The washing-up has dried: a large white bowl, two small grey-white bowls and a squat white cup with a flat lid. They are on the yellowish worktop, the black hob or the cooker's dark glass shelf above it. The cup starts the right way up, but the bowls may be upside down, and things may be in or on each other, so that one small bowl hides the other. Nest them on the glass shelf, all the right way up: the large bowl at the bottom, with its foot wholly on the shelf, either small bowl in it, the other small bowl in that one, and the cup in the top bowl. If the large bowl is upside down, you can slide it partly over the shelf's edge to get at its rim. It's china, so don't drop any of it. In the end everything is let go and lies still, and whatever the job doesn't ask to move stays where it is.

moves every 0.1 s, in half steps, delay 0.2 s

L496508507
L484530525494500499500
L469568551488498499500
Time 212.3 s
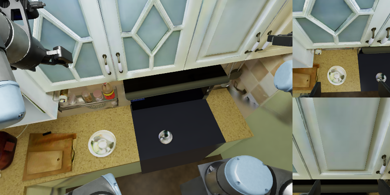C558 R618593372481555582598502521088 L432590332489587548598503519087

L450618579480498498500
L435672603474496498500
L426728617466496497500
L441692594472498498500
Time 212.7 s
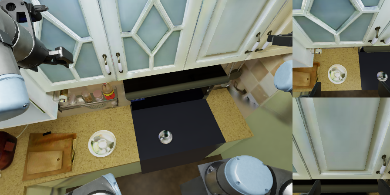C558 R618593372481555582598502521088 L428599338489590543598503519087

L442730590468498497500
L446770579464498498500
L459722559469498500500
L462766545465498499500
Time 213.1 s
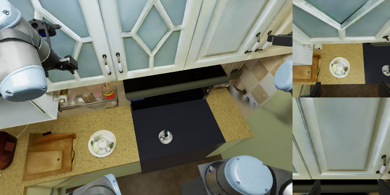C558 R618593372481555582598502521088 L420625351490595530598504520087

L476700526473500500500
L479746510467500499500
L486784489463500500500
L491734486469500500500
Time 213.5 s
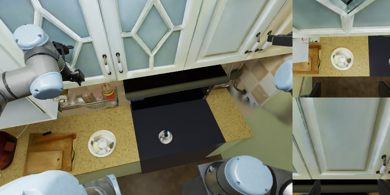C558 R618593372481555582598502521088 L416654356490598518598507520087

L498762461465500501500
L507770436463502500500
L508714442471502502500
L514720423469502502500
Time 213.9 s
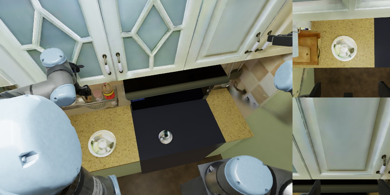C558 R618593372481555582598502521088 L415685354490599504598509518087

L519708412469502502500
L523700403471502502500
L522674405473502502500
L519632420479502502500
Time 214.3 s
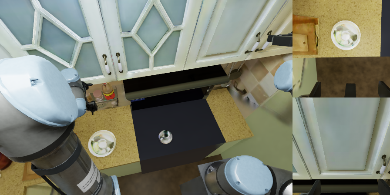C558 R618593372481555582598502521088 L416711345489599491598512516087

L514586444485502501500
L509550465492502500500
L506526483
L502514490
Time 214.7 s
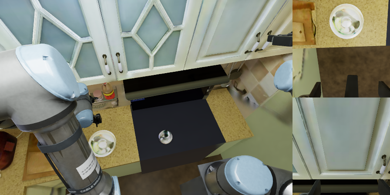C558 R618593372481555582598502521088 L418726336488598483598514514087

L501506496
L500504498
hold
hold
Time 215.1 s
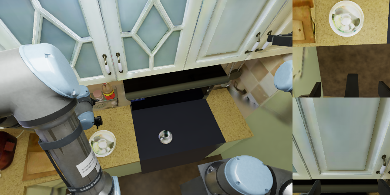C558 R618593372481555582598502521088 L419728335488598482598514514087

L499506504
L492516517502498500500
L483534539506498499500
L471556568510496500500
L460582594515494499500
L447610613518492500500
L438640630521490498500
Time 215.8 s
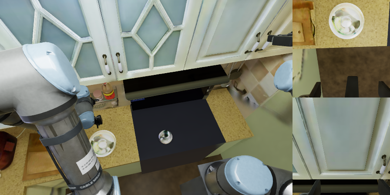C558 R618593372481555582598502521088 L417732340489598485598514515087

L430668638525490499500
L423698639527488498500
L422724635531488498500
L440678600525490499500
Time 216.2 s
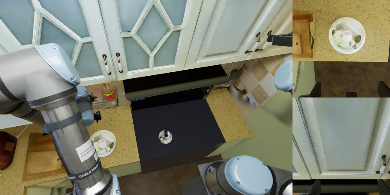C558 R618593372481555582598502521088 L409749356490599493597512520087

L440696588527490500500
L443712574527490500500
L446742562531490500500
L458698544524492501500
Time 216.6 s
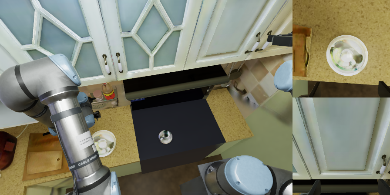C558 R618593372481555582598502521088 L401773369490599504596509525087

L464712527526492502500
L472722506526492502500
L480740488530492502500
L491750467532490503500
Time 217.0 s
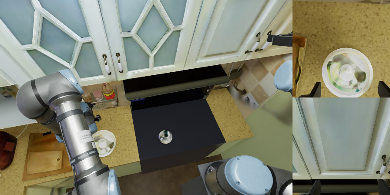C558 R618593372481555582598502521088 L396799374489598514595506530087

L503746446532492503500
L517732428530492502500
L529710414528492502500
L538684408526494503500
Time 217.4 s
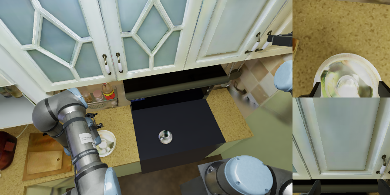C558 R618593372481555582598502521088 L395829370488596527594503533087

L542654407524494503500
L541626413520496502500
L538596426516496501500
L528568445512498503500
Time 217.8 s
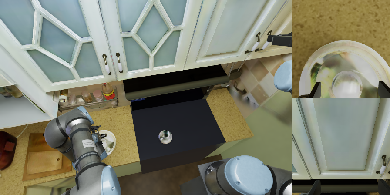C558 R618593372481555582598502521088 L399850360486592536593500536087

L520542463508498502500
L510524480
L506512489
L503506497
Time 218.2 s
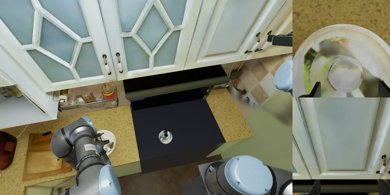C558 R618593372481555582598502521088 L403858353485590540593499537087

L500502498
hold
hold
hold
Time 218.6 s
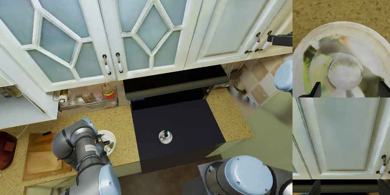C558 R618593372481555582598502521088 L403859353484590541593499537087

L498508502496500499500
L497516505494500501500
L494528509490500500500
L493536513487500501500
L493542513485500501500
L496536511488500499500
L496538511490500500500
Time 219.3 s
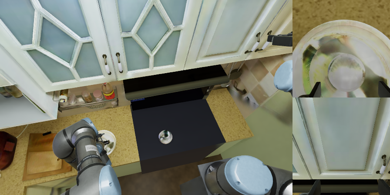C558 R618593372481555582598502521088 L402862354484592537593501537087

L495538513492500500500
L495538513494500501500
L495542513
L495544513
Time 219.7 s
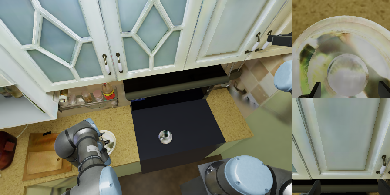C558 R618593372481555582598502521088 L401866355484593533593503537087

L496536511
L496538511
L495538513
L496536511
